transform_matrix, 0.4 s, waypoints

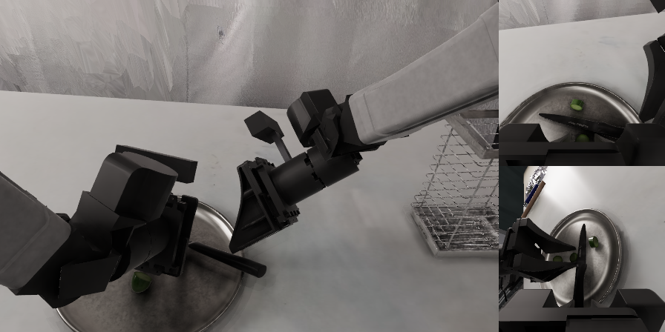R 345 -7 41, -10 79 -60, 70 -37 -61, 27. L 347 99 18, 78 -20 -59, -24 -97 0, 40. Camera -9 16 464, 78 -5 -62, 0 -100 8
right matrix: 0.704 0.703 -0.102 0.345 0.485 -0.372 0.791 -0.007 0.518 -0.607 -0.603 0.041; gripper: 0.027
left matrix: 0.571 -0.244 0.784 0.347 -0.143 -0.970 -0.197 0.099 0.809 0.000 -0.588 0.018; gripper: 0.040

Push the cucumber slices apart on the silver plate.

right matrix: 0.705 0.702 -0.104 0.348 0.491 -0.377 0.786 -0.011 0.512 -0.605 -0.610 0.047
left matrix: 0.571 -0.243 0.784 0.332 -0.143 -0.970 -0.196 0.104 0.808 0.000 -0.589 0.042; gripper: 0.041
